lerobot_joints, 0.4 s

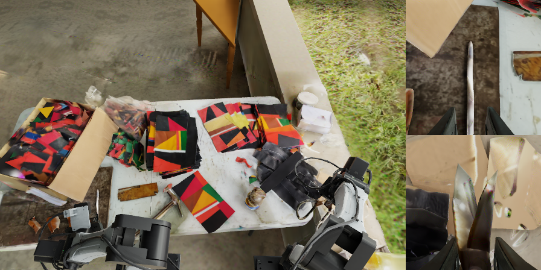R joints -35 76 47 -40 6 8, 225 -408 84, 23 -28 -93, -70 -72 4, 30. L joints 88 68 27 -30 51 66, 137 429 79, 79 18 -59, 23 -97 1, 25. Camera -122 45 970, 56 1 -83, 2 -100 0
{"right_j1.pos": -35.1, "right_j2.pos": 76.2, "right_j3.pos": 47.0, "right_j4.pos": -39.9, "right_j5.pos": 5.5, "right_j6.pos": 7.7, "right_grip.pos": 31, "left_j1.pos": 88.4, "left_j2.pos": 68.4, "left_j3.pos": 26.9, "left_j4.pos": -30.2, "left_j5.pos": 51.4, "left_j6.pos": 66.0, "left_grip.pos": 26}

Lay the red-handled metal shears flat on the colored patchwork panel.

{"right_j1.pos": -23.8, "right_j2.pos": 65.4, "right_j3.pos": 47.8, "right_j4.pos": -43.6, "right_j5.pos": 3.5, "right_j6.pos": 6.7, "right_grip.pos": 0, "left_j1.pos": 88.4, "left_j2.pos": 68.4, "left_j3.pos": 26.9, "left_j4.pos": -30.2, "left_j5.pos": 51.4, "left_j6.pos": 66.0, "left_grip.pos": 25}
